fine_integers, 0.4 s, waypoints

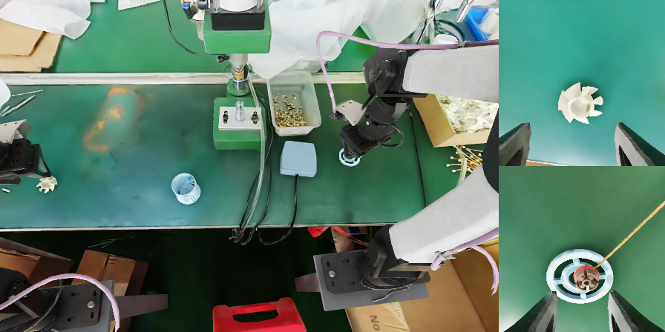R 259 -345 33, -3 -1 -100, 39 -92 -1, 34. L 264 378 50, 0 -1 -100, 13 -99 0, 57. Camera -9 -54 580, 42 -6 -90, -11 -99 2
25879,-34463,3265,-30766,-6294,522,3424,26363,37849,5045,31302,2001,-51,5693

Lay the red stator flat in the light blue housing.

26328,-34516,2204,-30813,-6348,248,3368,26371,37853,5125,31338,2018,-106,5618
